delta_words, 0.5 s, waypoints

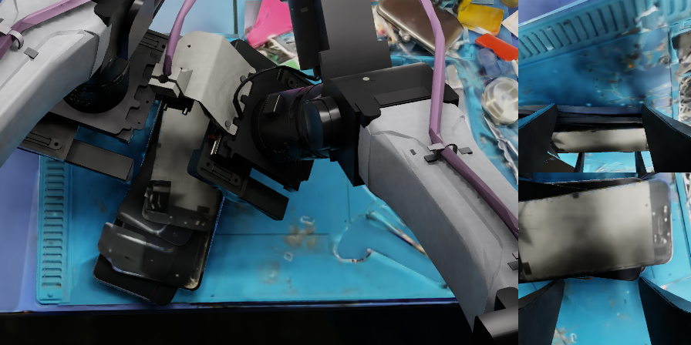R 98 778 237, -51 85 15, 29 1 96, 72. L -1 779 255, -1 100 -2, 30 3 95, 82. Camera 802, 14 95 27, 99 -14 0

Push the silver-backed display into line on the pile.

R right 0 tipaway 0 close 1 L right 11 up 4 away 15 tipaway 1 cw 10 close 1
